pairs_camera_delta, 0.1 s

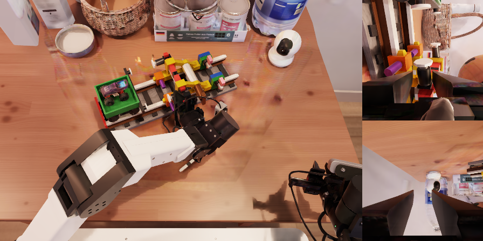R 317 105 667, 13 -46 88, -98 -18 5, 24. L -14 -63 808, -39 -69 61, -2 -65 -76, 28. Camera 784, 3 -44 -90

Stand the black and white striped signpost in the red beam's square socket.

R: position x=-5 y=-2 z=-1 rotation rx=-0.9 ry=-1.5 rz=+1.0 grip=+1 | L: position x=+3 y=+4 z=-6 rotation rx=+0.8 ry=+0.2 rz=-0.5 grip=-1
